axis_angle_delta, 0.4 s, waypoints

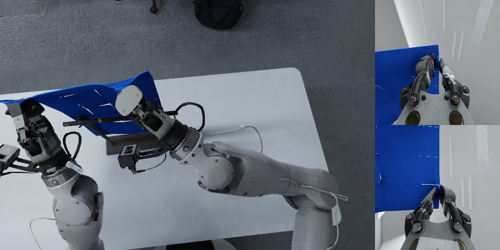R 486 102 686, 59 69 42, -56 -2 82, 8. L 483 307 687, 70 23 67, -68 -3 73, 8. Camera 248 1 1147, 33 -4 -94, -12 -99 0

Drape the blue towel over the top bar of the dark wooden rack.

right position: -8.9 -0.2 -5.4; rotation: -0.02 -1.00 0.01 8.3; gripper: 0.0
left position: -8.5 0.0 -5.7; rotation: -0.01 -1.00 -0.01 12.5; gripper: 0.0
